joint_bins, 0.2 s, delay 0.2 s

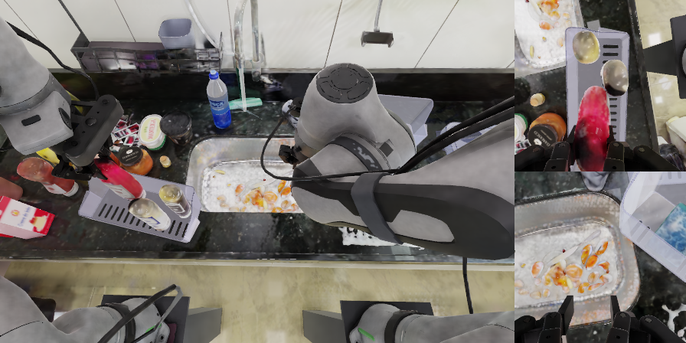R joints 16 -12 13 -157 -10 154 47, 390 -113 309, 21 -3 -98, -17 -99 -1, 44. L joints -35 -48 36 -156 28 109 80, 317 336 415, -4 1 -100, -98 20 4, 31. Camera 74 -3 863, 47 2 -88, 2 -100 -1

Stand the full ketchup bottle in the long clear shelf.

128 128 128 128 128 128 128 127 128 129 128 129 128 128 128 1
